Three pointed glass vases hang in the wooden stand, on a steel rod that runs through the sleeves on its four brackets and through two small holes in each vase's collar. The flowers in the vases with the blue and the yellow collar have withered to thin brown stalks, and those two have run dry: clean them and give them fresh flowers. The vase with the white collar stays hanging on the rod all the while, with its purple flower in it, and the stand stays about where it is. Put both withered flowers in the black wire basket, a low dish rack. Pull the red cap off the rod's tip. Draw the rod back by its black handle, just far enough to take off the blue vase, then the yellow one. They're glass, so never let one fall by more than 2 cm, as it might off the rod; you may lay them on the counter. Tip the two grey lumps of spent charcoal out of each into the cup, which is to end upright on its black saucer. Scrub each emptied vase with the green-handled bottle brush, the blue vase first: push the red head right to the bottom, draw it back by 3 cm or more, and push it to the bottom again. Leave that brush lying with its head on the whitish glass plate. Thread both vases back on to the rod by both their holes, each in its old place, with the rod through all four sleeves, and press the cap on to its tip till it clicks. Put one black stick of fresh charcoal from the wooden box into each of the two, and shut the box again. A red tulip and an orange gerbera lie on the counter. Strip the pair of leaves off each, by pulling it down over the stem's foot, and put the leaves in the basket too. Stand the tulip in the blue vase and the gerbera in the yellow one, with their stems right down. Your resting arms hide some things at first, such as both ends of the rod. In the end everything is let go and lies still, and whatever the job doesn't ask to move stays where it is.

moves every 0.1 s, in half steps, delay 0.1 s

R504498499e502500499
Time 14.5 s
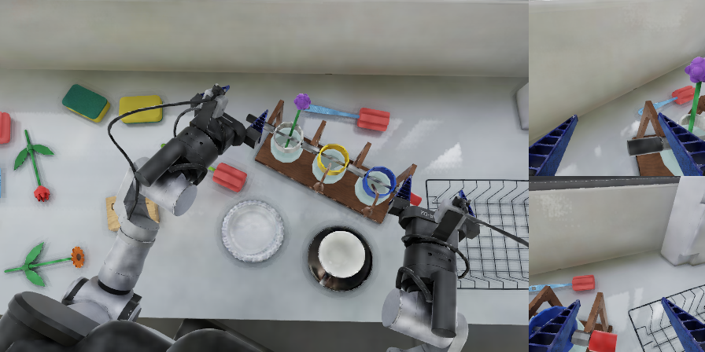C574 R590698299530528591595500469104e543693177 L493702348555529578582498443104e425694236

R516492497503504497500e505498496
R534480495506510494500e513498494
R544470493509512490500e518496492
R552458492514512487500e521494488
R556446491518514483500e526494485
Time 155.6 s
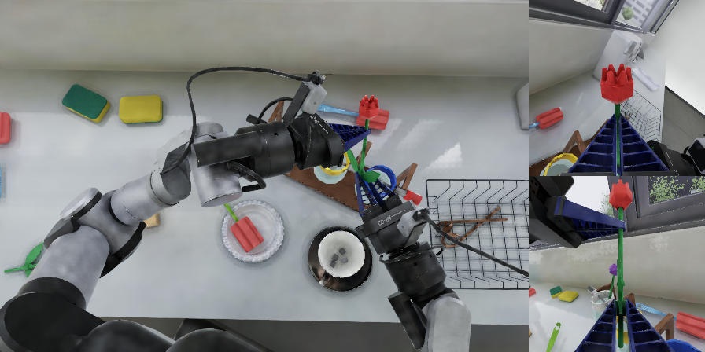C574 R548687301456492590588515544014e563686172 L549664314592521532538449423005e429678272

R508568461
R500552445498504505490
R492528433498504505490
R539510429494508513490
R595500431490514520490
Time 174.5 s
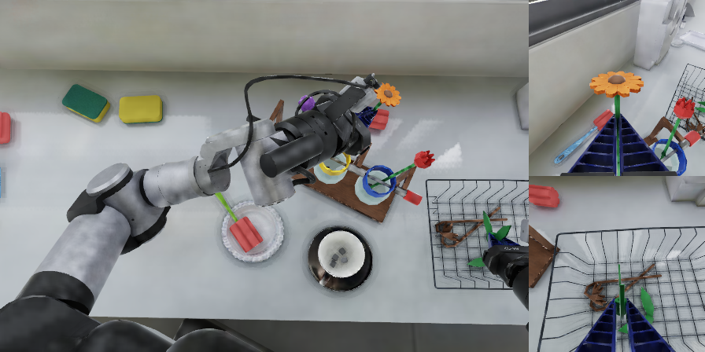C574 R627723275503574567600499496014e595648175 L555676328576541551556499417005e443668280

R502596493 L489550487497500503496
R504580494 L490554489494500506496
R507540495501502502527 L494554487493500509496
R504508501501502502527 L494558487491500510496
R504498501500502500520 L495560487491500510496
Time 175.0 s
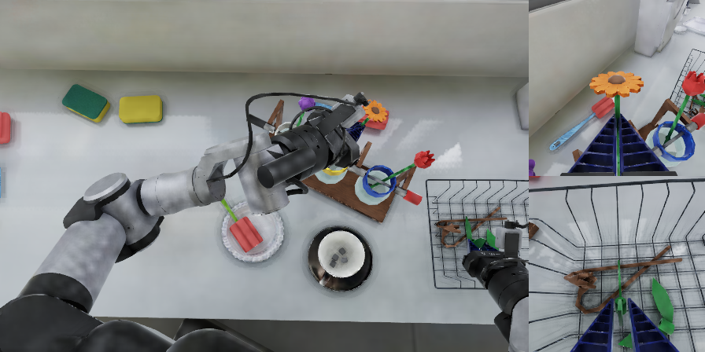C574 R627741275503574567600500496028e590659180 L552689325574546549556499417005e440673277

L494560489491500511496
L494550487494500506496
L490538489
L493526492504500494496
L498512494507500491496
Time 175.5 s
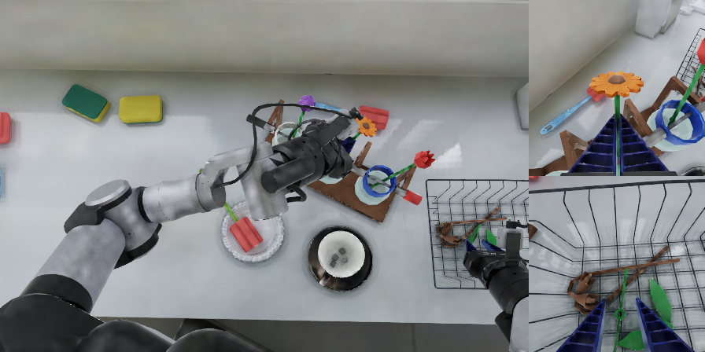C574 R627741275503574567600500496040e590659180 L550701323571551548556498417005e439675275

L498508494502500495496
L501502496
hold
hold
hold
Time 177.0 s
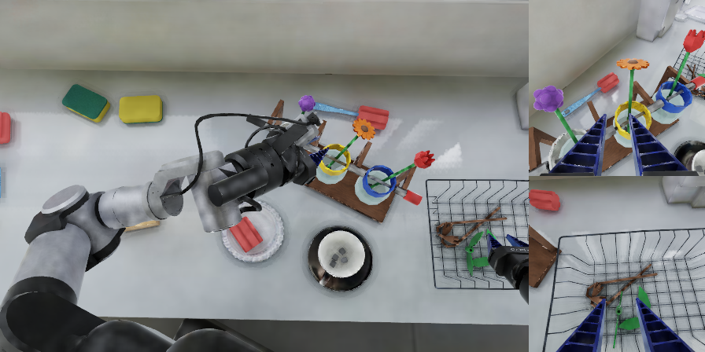C574 R628716274503574567600500495040e596645173 L530693319573548548556498417030e420676273

L450474513
L477486506
L493494505
Le502508493
hold
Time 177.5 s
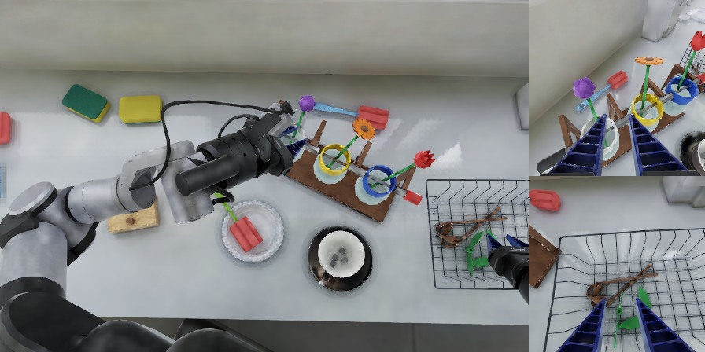C574 R628716274503574567600500495040e596645173 L522689321573548549556498417030e411672274

hold
hold
hold
hold
hold
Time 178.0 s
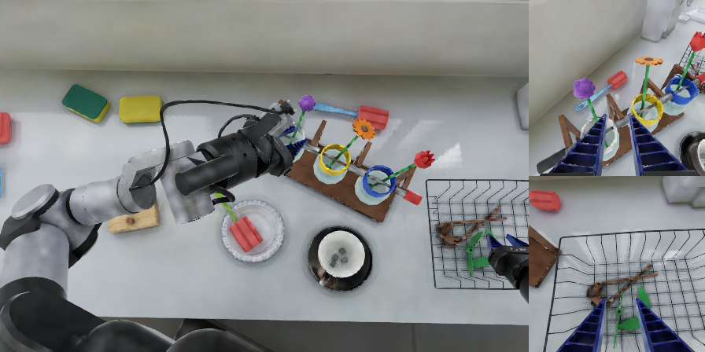C574 R628716275503574567600500495040e596645173 L522689321573548549556498417030e411673273

hold
hold
hold
hold
hold
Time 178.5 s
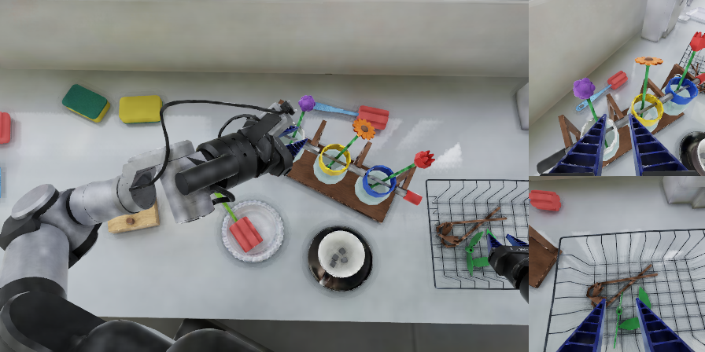C574 R628716275503574567600500495040e596645173 L522689321573548549556498417030e411673273

hold
hold
hold
hold
hold
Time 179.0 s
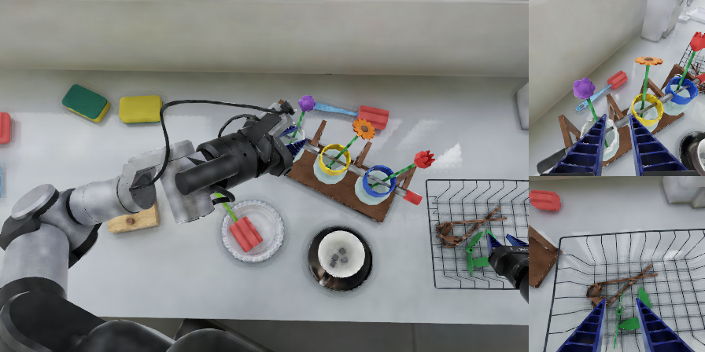C574 R628716275503574567600500495040e596645173 L522689321573548549556498417030e411673273

done
